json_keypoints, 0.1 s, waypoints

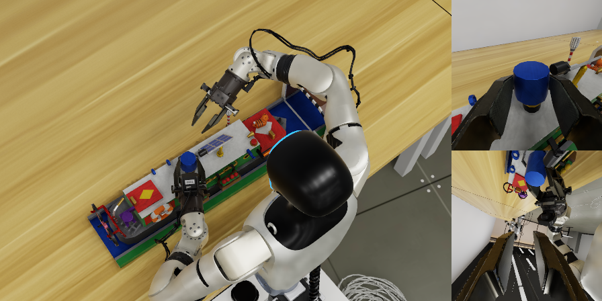R 316 0 258, -12 85 -51, -91 -30 -27, 23. L 305 46 149, 84 -54 -6, -54 -84 -1, 38. Camera -308 417 1554, 37 -29 -88, -62 -79 0
{"right": {"points": [331.3, -102.5, 319.4, 335.9, 6.2, 264.3, 297.0, -6.4, 252.7]}, "left": {"points": [203.8, 110.4, 156.0, 289.4, 21.8, 148.4, 320.3, 70.4, 148.7]}}

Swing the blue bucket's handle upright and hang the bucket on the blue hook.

{"right": {"points": [332.0, -103.2, 317.7, 335.2, 5.3, 262.3, 297.1, -7.2, 251.3]}, "left": {"points": [191.8, 88.8, 163.9, 294.7, 23.0, 156.2, 312.0, 67.6, 156.2]}}
